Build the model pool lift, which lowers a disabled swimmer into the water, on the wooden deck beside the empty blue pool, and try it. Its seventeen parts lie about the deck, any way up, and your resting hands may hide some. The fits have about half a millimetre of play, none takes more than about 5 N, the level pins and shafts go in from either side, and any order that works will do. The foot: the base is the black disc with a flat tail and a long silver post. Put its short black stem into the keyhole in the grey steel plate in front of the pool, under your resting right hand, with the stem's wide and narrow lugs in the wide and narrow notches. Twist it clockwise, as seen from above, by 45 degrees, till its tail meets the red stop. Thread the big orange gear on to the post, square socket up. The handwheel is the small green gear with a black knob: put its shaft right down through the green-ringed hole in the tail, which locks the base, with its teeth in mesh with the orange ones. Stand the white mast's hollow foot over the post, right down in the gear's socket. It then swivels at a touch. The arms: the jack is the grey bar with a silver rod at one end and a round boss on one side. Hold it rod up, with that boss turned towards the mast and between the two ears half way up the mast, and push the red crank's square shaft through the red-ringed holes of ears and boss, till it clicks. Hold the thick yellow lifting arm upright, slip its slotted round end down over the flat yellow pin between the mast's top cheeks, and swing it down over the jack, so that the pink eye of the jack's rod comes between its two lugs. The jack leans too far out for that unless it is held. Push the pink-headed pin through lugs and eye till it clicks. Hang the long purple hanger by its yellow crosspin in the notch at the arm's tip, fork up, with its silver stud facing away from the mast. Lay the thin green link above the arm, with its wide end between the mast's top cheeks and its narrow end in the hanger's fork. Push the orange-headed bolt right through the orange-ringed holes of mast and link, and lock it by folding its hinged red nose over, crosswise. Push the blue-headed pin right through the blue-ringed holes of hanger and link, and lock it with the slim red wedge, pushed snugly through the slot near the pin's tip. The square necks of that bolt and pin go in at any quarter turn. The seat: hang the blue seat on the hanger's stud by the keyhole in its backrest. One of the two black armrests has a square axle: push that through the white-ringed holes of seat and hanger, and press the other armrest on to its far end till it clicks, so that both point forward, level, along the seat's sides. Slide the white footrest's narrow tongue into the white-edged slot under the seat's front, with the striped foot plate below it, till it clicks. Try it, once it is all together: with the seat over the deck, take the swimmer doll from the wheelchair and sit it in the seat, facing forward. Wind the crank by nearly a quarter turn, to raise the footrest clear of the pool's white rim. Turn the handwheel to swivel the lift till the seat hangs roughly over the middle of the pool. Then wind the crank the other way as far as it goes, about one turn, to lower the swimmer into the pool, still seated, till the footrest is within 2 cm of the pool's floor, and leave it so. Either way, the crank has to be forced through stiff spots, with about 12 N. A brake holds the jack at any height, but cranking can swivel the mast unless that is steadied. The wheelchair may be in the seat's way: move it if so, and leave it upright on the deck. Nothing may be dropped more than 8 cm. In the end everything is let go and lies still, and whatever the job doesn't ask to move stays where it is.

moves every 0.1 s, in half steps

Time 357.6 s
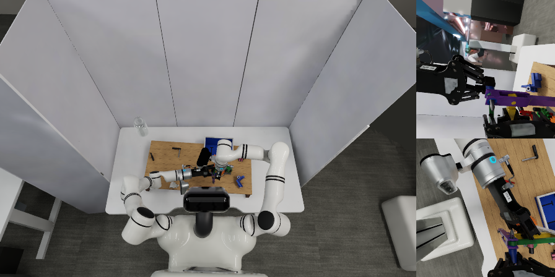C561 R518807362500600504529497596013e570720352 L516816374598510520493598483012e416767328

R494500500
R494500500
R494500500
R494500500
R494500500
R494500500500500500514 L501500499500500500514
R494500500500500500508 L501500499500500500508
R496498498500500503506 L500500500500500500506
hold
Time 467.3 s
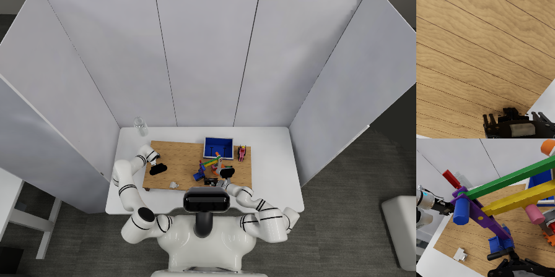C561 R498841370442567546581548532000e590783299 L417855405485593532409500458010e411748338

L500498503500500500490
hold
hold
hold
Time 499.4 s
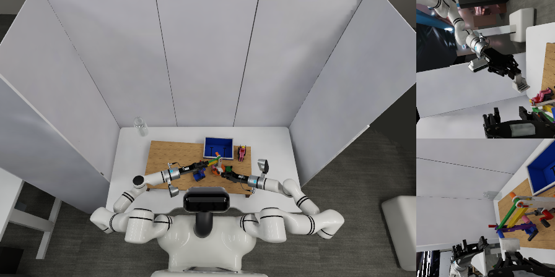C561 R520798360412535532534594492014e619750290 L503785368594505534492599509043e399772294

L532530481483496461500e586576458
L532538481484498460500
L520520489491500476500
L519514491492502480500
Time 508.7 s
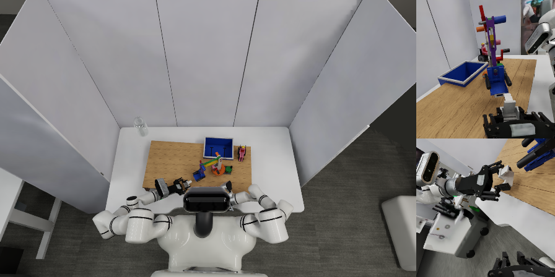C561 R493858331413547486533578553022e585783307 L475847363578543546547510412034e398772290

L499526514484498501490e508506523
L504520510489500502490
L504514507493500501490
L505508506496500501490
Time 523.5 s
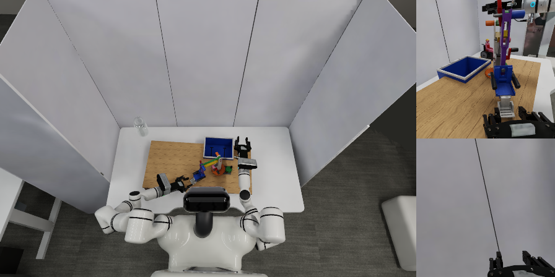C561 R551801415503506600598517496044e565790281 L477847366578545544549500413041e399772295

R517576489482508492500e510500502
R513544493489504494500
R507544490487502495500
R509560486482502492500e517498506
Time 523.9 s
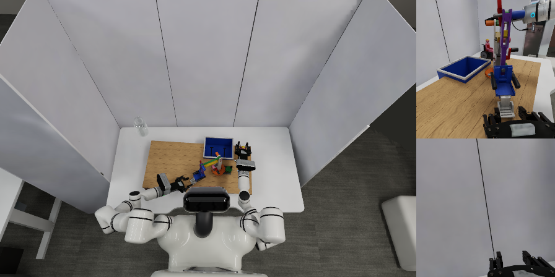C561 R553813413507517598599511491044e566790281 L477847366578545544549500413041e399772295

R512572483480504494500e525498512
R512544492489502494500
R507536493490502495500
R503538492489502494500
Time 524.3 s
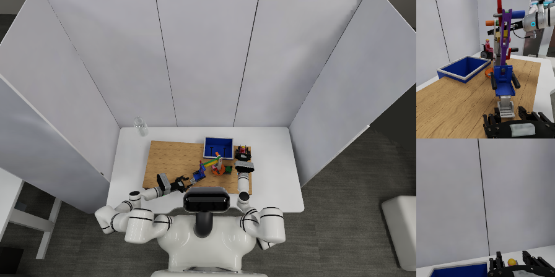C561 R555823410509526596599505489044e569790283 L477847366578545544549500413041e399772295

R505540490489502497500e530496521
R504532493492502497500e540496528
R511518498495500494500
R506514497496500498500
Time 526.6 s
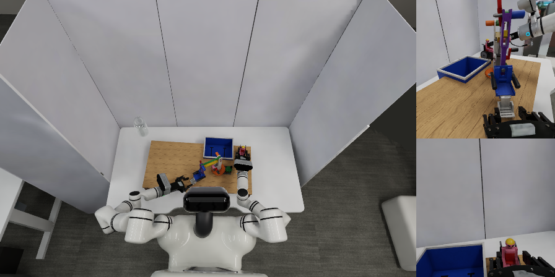C561 R556835413511536593599501488044e580787298 L477847366578545544549500413041e399772295

R505504520
R504504516
R501504513
R502504511
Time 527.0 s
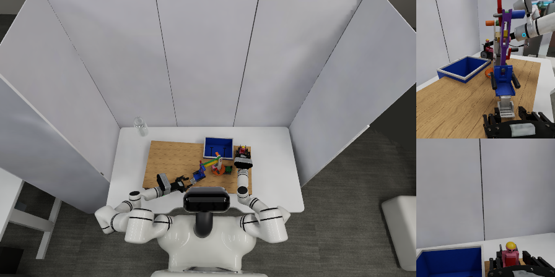C561 R557836416511536593599500488044e581786302 L477847366578545544549500413041e399772295

R500504508e509492519
R500504508e509492522
R504502510
R504502507
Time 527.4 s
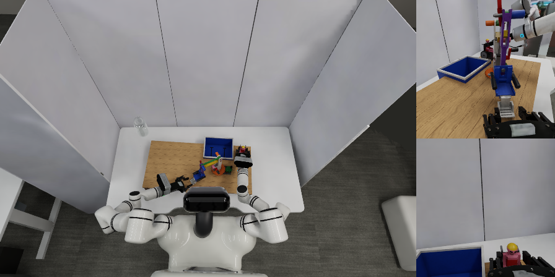C561 R557836417511536593599500488044e581785305 L477847366578545544549500413041e399772295

R501502504499500501489
R500502503499500501489
R500500503500500500460
R499500501500500500466e505496509
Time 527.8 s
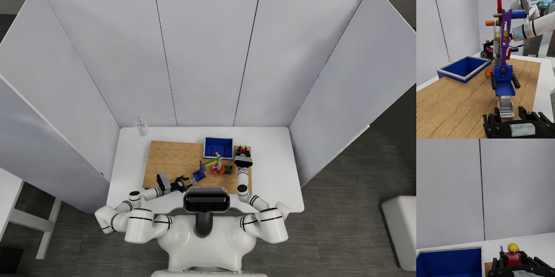C561 R557837418511537592599501488032e582785306 L477847366578545544549500413041e399772295

R500500500500500500469e505496506
R503500500500500500469
R500500500500500500469
hold
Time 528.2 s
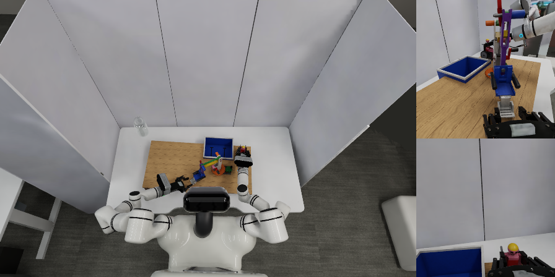C561 R557837418511537592599500488032e582785306 L477847366578545544549500413041e399772295

hold
hold
hold
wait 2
R500474497500498500490
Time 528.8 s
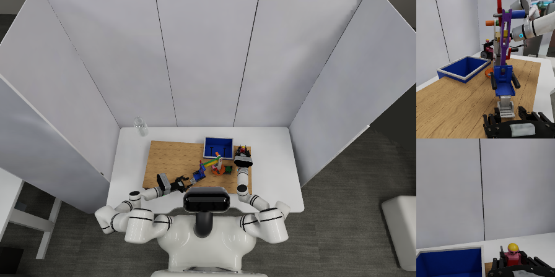C561 R556836418510537592599500489032e583784306 L477847366578545544549500413041e399772295

R499448496499494499490
R498458483496482496490
R500484473493472493490
R500502465492466488490
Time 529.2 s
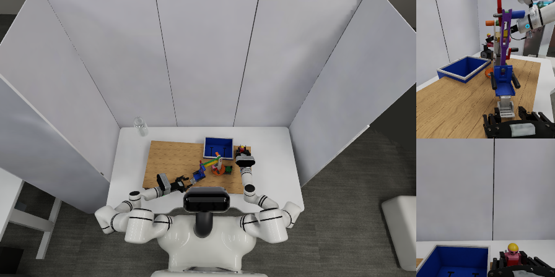C561 R554830414497540592600497505032e594779304 L477847366578545544549500413041e399772295

R500504465493464487490
R500508465493462487490
R500508465492464486490
R497506465492464486490
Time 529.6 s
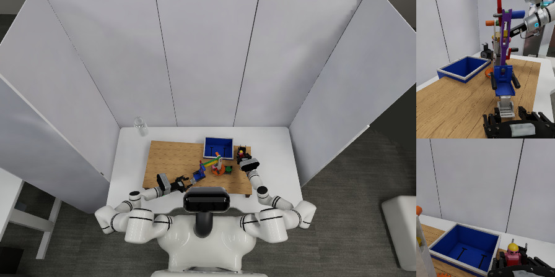C561 R552832406477546586594490531032e606769303 L477847366578545544549500413041e399772295

R494504467493462487490
R497504467493462487490
R497508467493464487490
R497506467493464487490
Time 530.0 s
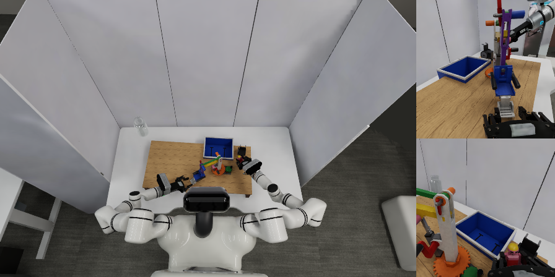C561 R550833399459553574581485556032e613760303 L477847366578545544549500413041e399772295

R494506464493462487490
R496506466493462487490
R494508464493462487490
R493508466492462488490
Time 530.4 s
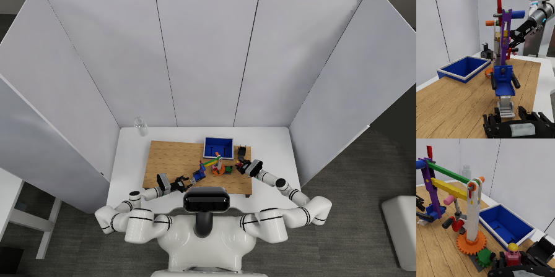C561 R548835391445561558562483577032e615755304 L477847366578545544549500413041e399772295

R493508466492464488490
R493506466493464487490e497496517
R491506467493462487490e494500520
R491510464492462488490
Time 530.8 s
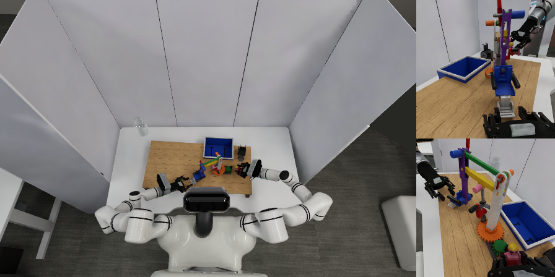C561 R546836383438569538537483591032e615753309 L477847366578545544549500413041e399772295

R489508464492462488490
R488506467493462490490
R491506467493462490490
R490506466492464488490
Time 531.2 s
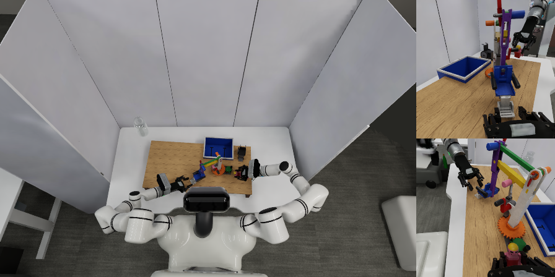C561 R544838376436575517510487599032e612751317 L477847366578545544549500413041e399772295

R487506466492464488490
R487506466493462490490
R489506464493462490490
R489506464492462488490
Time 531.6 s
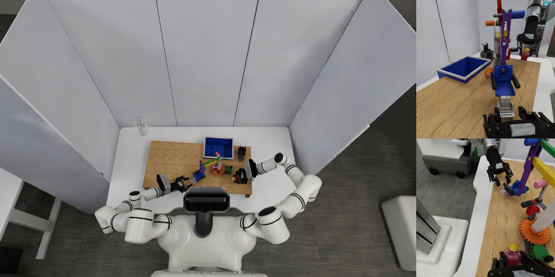C561 R542839368441581496483493598032e607749326 L477847366578545544549500413041e399772295

R490506466492462488490
R488514470493466490490e456514538
R490520474495470491490e459520530
R488518478496478496490
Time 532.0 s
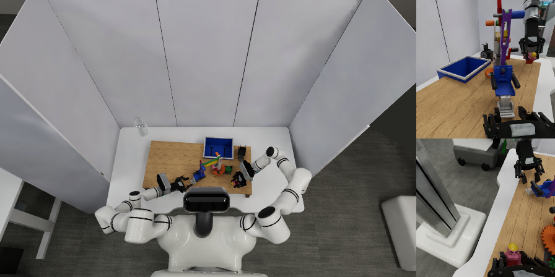C561 R541842362449584480461499592032e599751334 L477847366578545544549500413041e399772295

R492516488497490497490
R497518494
R499516499
R500514500
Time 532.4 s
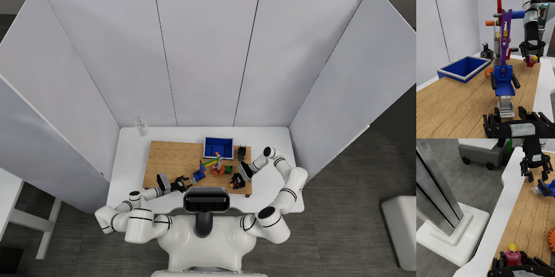C561 R540845361451584477458500591032e596753335 L477847366578545544549500413041e399772295

R500510500
R500510500
R500512500
R500514500
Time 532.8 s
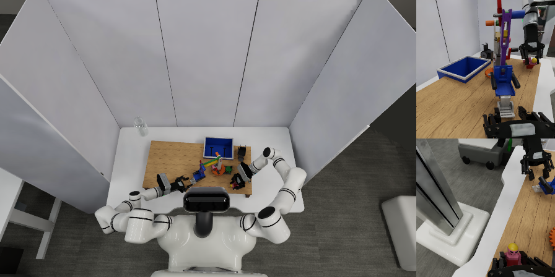C561 R540847361451584477458500591032e596754335 L477847366578545544549500413041e399772295

R500510500
R500506500
hold
hold
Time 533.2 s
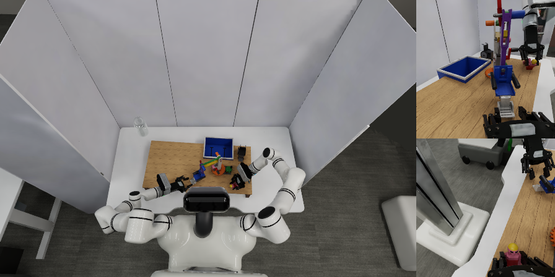C561 R540848361451584477458500591032e595754335 L477847366578545544549500413041e399772295

hold
R500502500500498500514
R500500500500498500512
R500498497500498500510
hold
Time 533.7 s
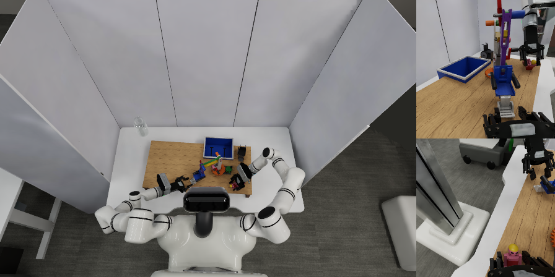C561 R540848361451584477457500590042e595754335 L477847366578545544549500413041e399772295

R513484505
R519470509
R522458515
R524454514
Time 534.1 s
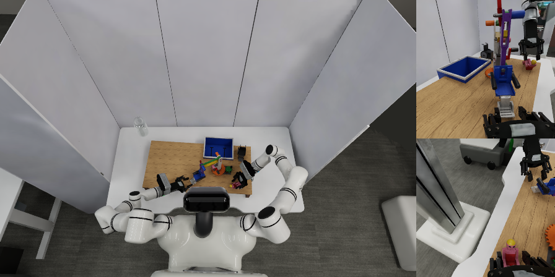C561 R544842363451584477457500590042e597751336 L477847366578545544549500413041e399772295

R514472509
R504490504
R497496500
hold
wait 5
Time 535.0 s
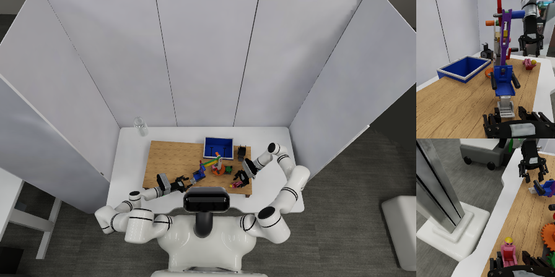C561 R545840363451584477457500590042e598749335 L477847366578545544549500413041e399772295

hold
R500498500496516498500
R497496500493532498500
R500498500494538497500
R501500499493538496500
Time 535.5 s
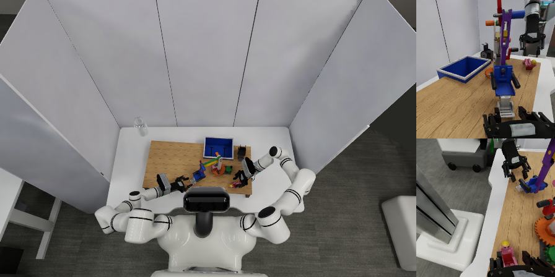C561 R543839364448584484479505598042e603748331 L477847366578545544549500413041e399772295

R504500499493536496500
R504500499493536496500
R504500499493538496500
R504500499493536496500e525496468
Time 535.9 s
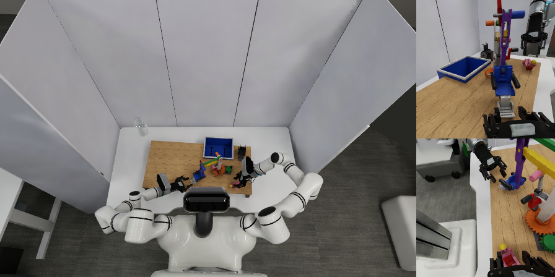C561 R543838364447585494507512599042e609746326 L477847366578545544549500413041e399772295

R506498497493536496500e524496470
R503498497493536496500
R503500500495536494500
R503500500495536494500
